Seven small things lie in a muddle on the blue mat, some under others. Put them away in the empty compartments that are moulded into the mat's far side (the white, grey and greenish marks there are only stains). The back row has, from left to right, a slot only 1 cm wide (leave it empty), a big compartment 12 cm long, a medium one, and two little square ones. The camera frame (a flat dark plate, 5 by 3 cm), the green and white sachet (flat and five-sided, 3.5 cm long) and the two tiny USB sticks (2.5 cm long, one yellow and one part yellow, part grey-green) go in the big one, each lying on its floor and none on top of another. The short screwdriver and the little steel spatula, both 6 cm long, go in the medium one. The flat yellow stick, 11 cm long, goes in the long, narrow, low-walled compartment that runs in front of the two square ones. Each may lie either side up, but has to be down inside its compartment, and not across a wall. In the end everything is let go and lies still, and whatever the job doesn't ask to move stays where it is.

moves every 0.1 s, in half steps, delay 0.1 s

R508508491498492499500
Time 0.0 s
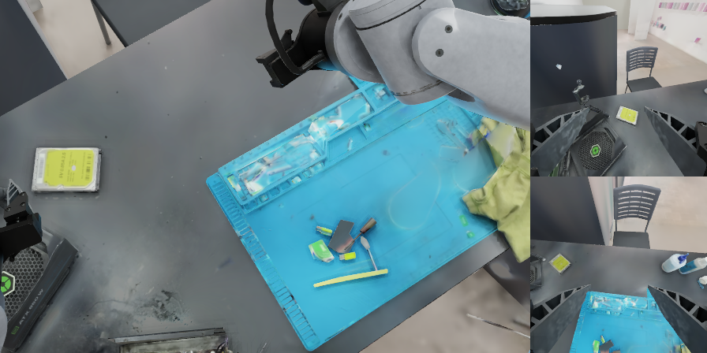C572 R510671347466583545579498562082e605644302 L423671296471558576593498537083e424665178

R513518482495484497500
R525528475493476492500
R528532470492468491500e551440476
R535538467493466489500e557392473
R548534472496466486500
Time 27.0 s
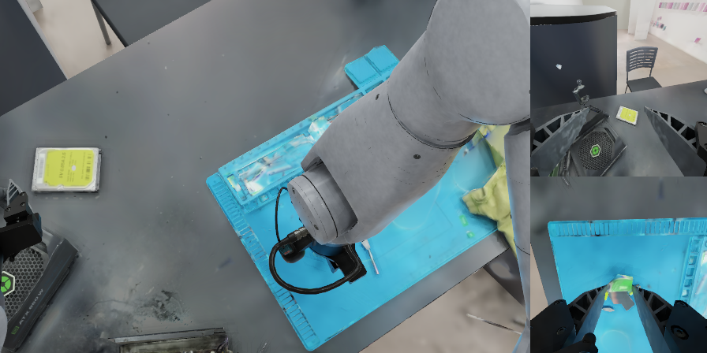C572 R522732299501600500448501586034e547595305 L423671296471558576593498537083e424665178

R448506599e500524512
R449502618e499528513
R456498622e499530513
R470492614502500501490e500528512
R482490593e501524510
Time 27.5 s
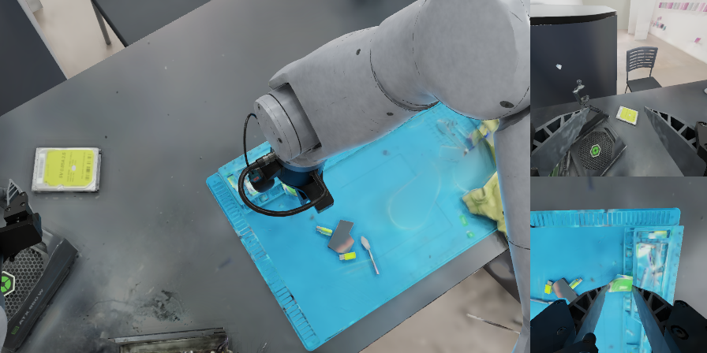C572 R512732326500600499448501585034e547600307 L423671296471558576593498537083e424665178

R491492560503500499490e501516507
R497498526e501508503
R499500506
hold
hold
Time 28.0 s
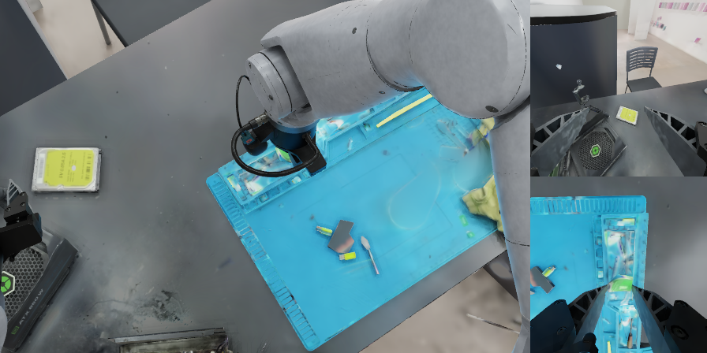C572 R511731333500600500448500585034e546603309 L423671296471558576593498537083e424665178

hold
R499510502500498500490
R500520500500496500490
R501524498
R501522498
R500516500
R500512500
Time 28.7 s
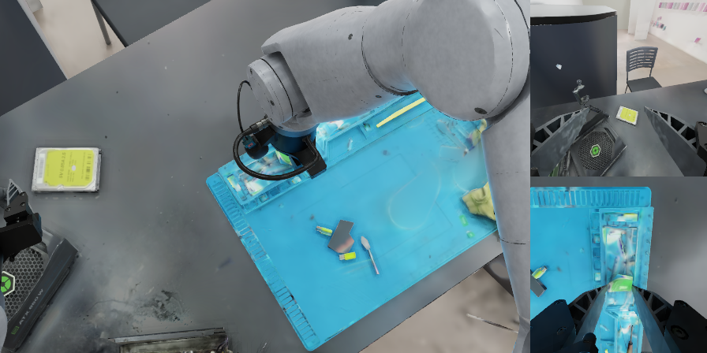C572 R511736333500600500447500585034e546606309 L423671296471558576593498537083e424665178

R499506502500500500514
R499502502500500500505
hold
hold
hold
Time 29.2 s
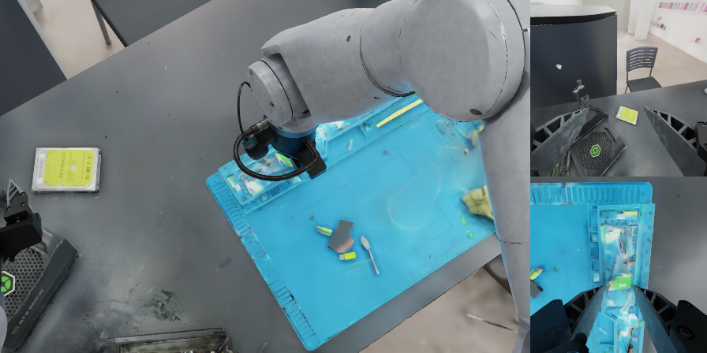C572 R511736333500600500447500585039e546606309 L423671296471558576593498537083e424665178

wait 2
R500492500
R501482498
R500476500500500500479
R500476500500500500479
R501484503500500500488
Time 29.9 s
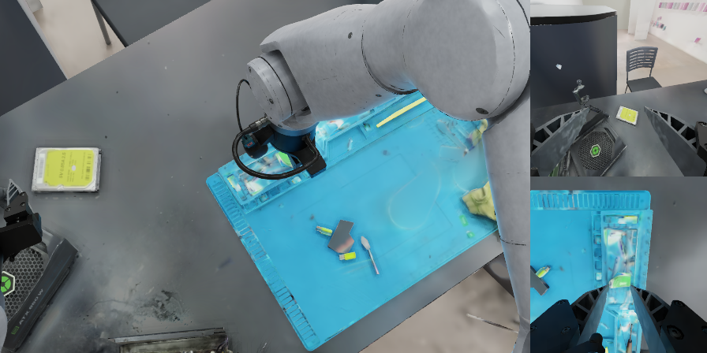C572 R511733333500600500446500584020e546604309 L423671296471558576593498537083e424665178

R502494501
hold
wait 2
R499500497501502503500e503498499
R494500487500508504500e503496499
R490502473496516507500e503494499
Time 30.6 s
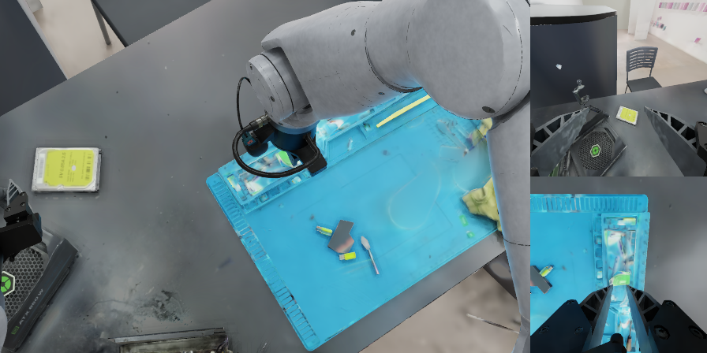C572 R510732332499600499448500586018e547602308 L423671296471558576593498537083e424665178

R487504463494524510500e504492498
R488504456495532513500e506488497
R493502452496538511500e506486497
R501500450496542507500e507484495
R513500450495544504500e507484495
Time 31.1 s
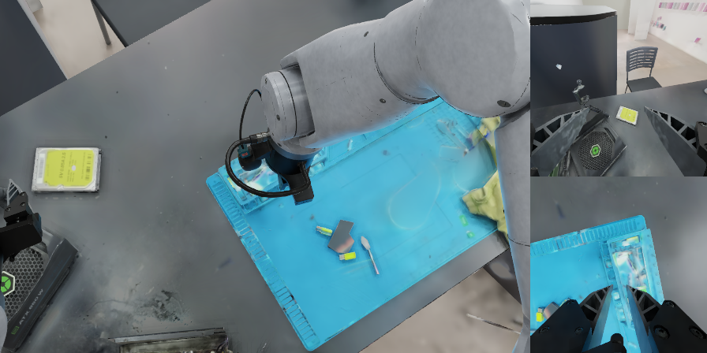C572 R507733321488599498477499597018e548600308 L423671296471558576593498537083e424665178

R525502452496546500500e509484496
R537502455496546495500e509484496
R546500455498544492500e507484495
R552498456498542487500e507484495
R554498457499536486500e507486495
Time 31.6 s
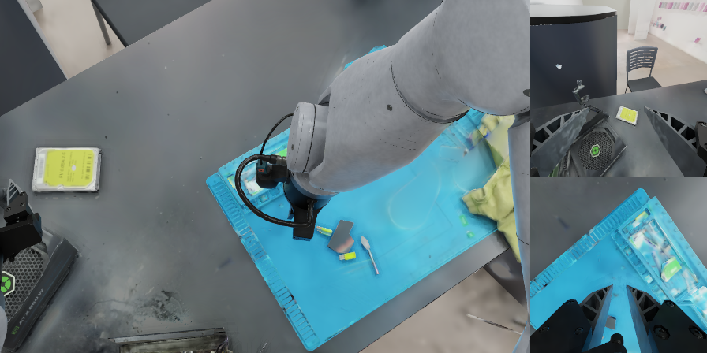C572 R517734310492600500519502598018e549596307 L423671296471558576593498537083e424665178

R549496463498528487500e506490497
R539496472497520489500e505492498
R525498484499512493500e504496498
R511500493e501498498
R502500497
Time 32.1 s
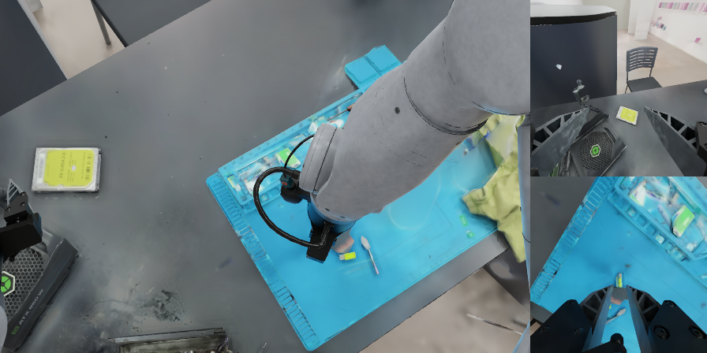C572 R525733304500600500534500594018e550595306 L423671296471558576593498537083e424665178

hold
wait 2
R497508501
R497516501
R498520499
R499520497
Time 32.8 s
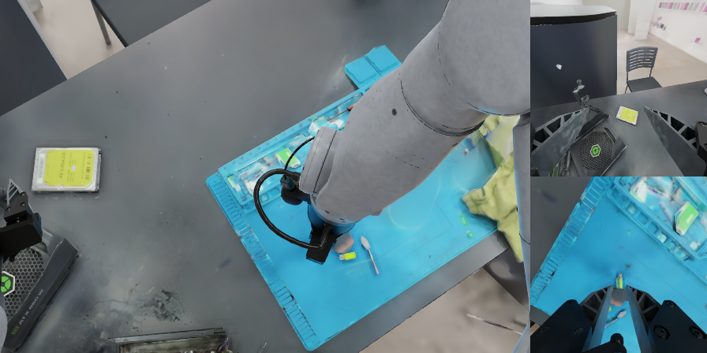C572 R525735304500600500535500594018e550596307 L423671296471558576593498537083e424665178

R498514499
R500510500
R499506502500500500481
R500504500500500500481
R500502500500500500493
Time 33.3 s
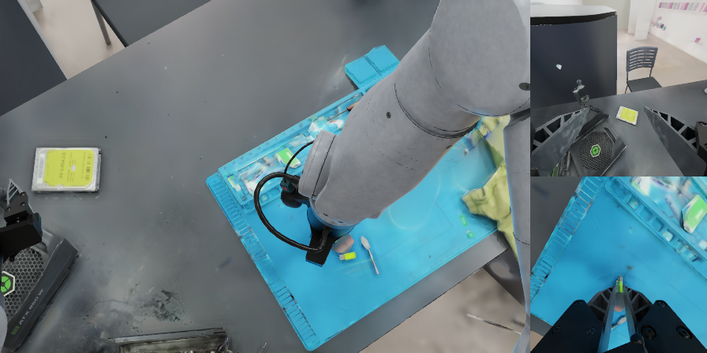C572 R525738304500600500535500594007e549598307 L423671296471558576593498537083e424665178

R500502500500500500493
R498502499500500500493
R498494499
R500486500
R500472500
R500462500
R499474502
R499490502
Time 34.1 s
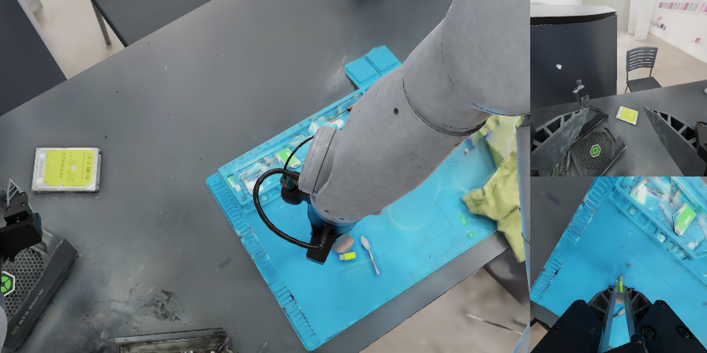C572 R524732305500600500535500594007e550594306 L423671296471558576593498537083e424665178

hold
hold
R497500501e500500500
R489502507500494504493e502502501
R476502518501484510493e501506503
R466502527501478510493e502508505
